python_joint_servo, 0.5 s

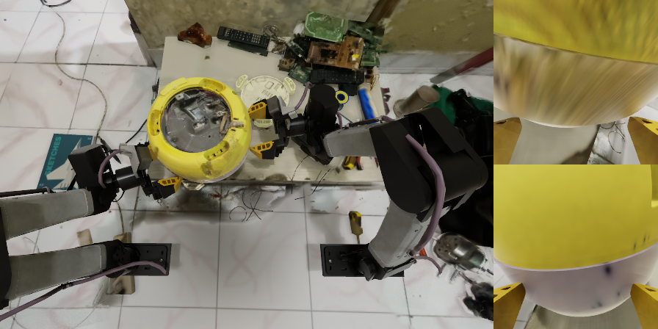R joints 20 122 52 54 -77 -9, 327 -15 116, -14 99 -5, 99 13 -11, 94. L joints 11 90 15 25 70 37, 248 202 72, 39 -88 -27, -87 -45 20, 94. Camera 91 -4 644, 27 0 -96, 0 -100 0
right.servo_j([0.352, 2.135, 0.914, 0.946, -1.345, -0.156])
right.gripper.move(0.094)
left.servo_j([0.196, 1.574, 0.254, 0.430, 1.227, 0.646])
left.gripper.move(0.094)

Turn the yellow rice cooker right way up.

right.servo_j([0.403, 2.123, 0.896, 0.961, -1.414, -0.133])
left.servo_j([0.168, 1.538, 0.279, 0.364, 1.375, 0.714])
